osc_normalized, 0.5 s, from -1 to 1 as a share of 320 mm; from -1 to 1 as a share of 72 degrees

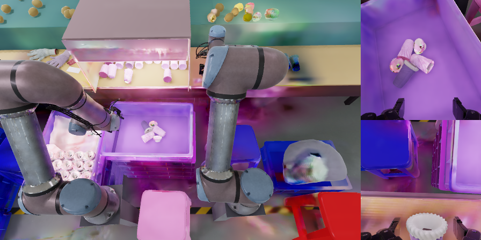R 673 -254 34, -1 0 -100, 3 100 0, 79. L 459 303 -90, 7 -38 -92, -90 37 -22, 73. Camera -150 -45 937, 51 -1 -86, -6 -100 -2

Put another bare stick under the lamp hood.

[-0.106, 0.040, 0.133, 0.000, 0.000, 0.000, -0.82, -0.034, -0.189, -0.134, 0.078, 0.138, 0.516, -0.66]
